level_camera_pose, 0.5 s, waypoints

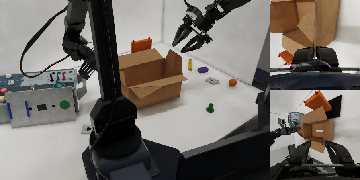R 176 372 850, -67 74 -3, 70 64 32, 50. L -88 439 786, 52 70 49, -68 68 -26, 2. Camera 586, 0 56 83, 100 0 0
R544593462433574497570564532050 L478610446552570549432568474002

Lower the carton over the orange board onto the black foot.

R548597464431573498568566531051 L478610446552570549432568474000
